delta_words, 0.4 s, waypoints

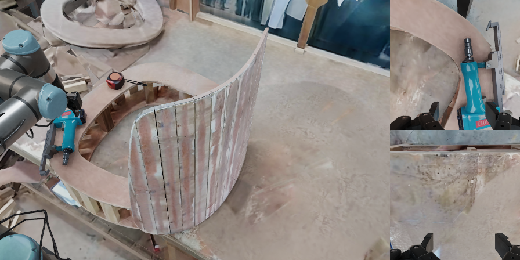R 545 684 158, 21 88 42, -86 -3 50, 87. L -417 794 736, 4 99 14, -100 4 2, 69. Camera 1095, 0 77 64, 100 0 0

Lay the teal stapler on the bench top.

L left 34 down 48 away 32 tipnear 9 ccw 11 tipleft 2 close 7
